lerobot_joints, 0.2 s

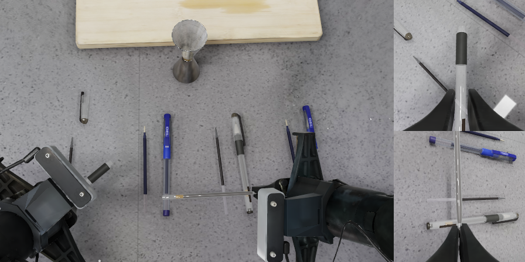R joints 16 77 -50 35 44 -101, 277 -119 71, 32 49 -81, 93 2 37, 1. L joints -31 74 -47 -2 35 21, 272 129 62, 45 -27 -85, -74 -65 -18, 10. Camera 154 5 718, 30 -6 -95, -2 -100 6
{"right_j1.pos": 15.9, "right_j2.pos": 76.5, "right_j3.pos": -50.0, "right_j4.pos": 34.6, "right_j5.pos": 43.6, "right_j6.pos": -101.2, "right_grip.pos": 1, "left_j1.pos": -31.3, "left_j2.pos": 73.7, "left_j3.pos": -46.5, "left_j4.pos": -1.7, "left_j5.pos": 35.3, "left_j6.pos": 21.3, "left_grip.pos": 10}

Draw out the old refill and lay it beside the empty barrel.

{"right_j1.pos": 16.0, "right_j2.pos": 76.8, "right_j3.pos": -49.2, "right_j4.pos": 34.6, "right_j5.pos": 44.2, "right_j6.pos": -100.2, "right_grip.pos": 0, "left_j1.pos": -36.2, "left_j2.pos": 76.9, "left_j3.pos": -49.4, "left_j4.pos": 11.9, "left_j5.pos": 36.1, "left_j6.pos": -8.3, "left_grip.pos": 0}
